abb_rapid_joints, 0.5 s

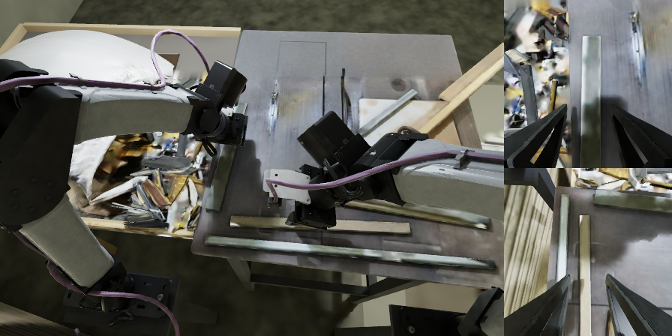R joints 49 92 53 -28 -20 -39, 181 -8 74, -2 50 -87, 100 5 0, 47. L joints -28 104 59 -19 -12 -21, 374 154 48, 48 -1 -87, -6 -100 -2, 58. Camera -29 12 619, 47 11 -87, 12 -99 -6
T_ROB_R: MoveAbsJ [49.5,92.4,52.7,-27.6,-19.8,-39.4], vmax, fine, tool0;
T_ROB_R: g_MoveTo 46.7;
T_ROB_L: MoveAbsJ [-27.6,103.5,58.6,-18.7,-12.1,-21.4], vmax, fine, tool0;
T_ROB_L: g_MoveTo 58.3;

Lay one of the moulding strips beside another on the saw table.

T_ROB_R: MoveAbsJ [50.2,95.0,50.1,-23.2,-19.8,-39.2], vmax, fine, tool0;
T_ROB_R: g_MoveTo 46.0;
T_ROB_L: g_MoveTo 57.6;
